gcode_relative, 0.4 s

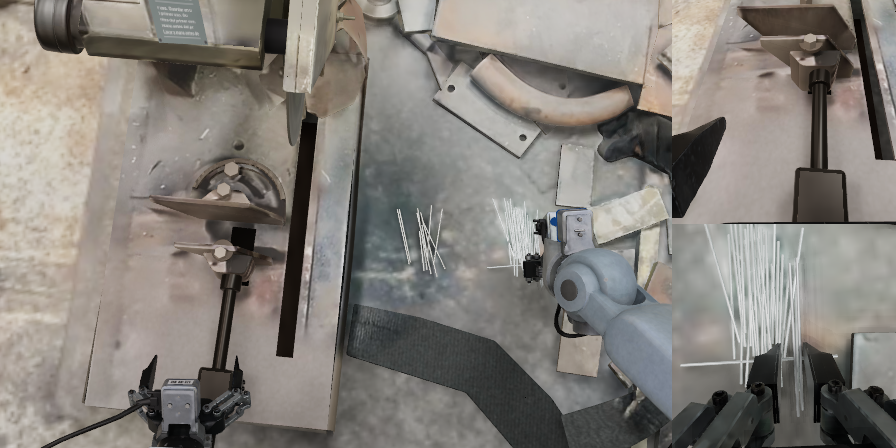R 391 -318 12, 34 -4 -94, -14 -99 -1, 16. L 304 199 229, 81 -16 -57, -19 -98 0, 101. Camera 108 54 1434, 27 -5 -96, -18 -98 0

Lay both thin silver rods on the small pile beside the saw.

T1 G91 G1 X1.3 Y-0.8 Z-1.5 A-0.2 B-0.3 C0.3 S0.0
